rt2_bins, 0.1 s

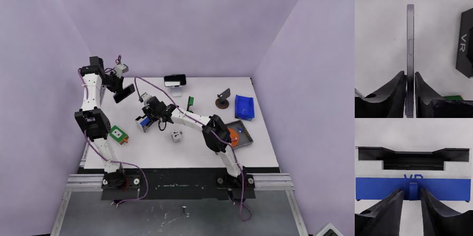R 358 161 104, 52 54 -66, 73 -69 0, 22. L 472 327 205, 46 -44 -78, -67 -74 2, 10. Camera -173 11 951, 52 -1 -85, -1 -100 0

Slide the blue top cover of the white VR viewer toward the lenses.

0 127 128 128 128 128 128 181 128 128 128 128 128 128 255
